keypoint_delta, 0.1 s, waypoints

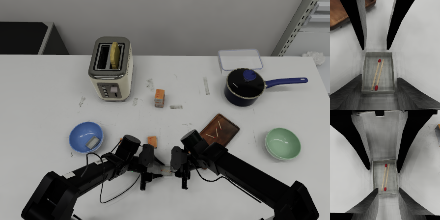R 37 869 247, -54 84 5, 10 1 99, 24. L -12 889 244, 81 59 -3, -2 -1 -100, 41. Camera 902, 0 87 50, 100 -1 0

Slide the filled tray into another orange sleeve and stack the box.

R509500501496495463490496517 L499499501498500482500501513
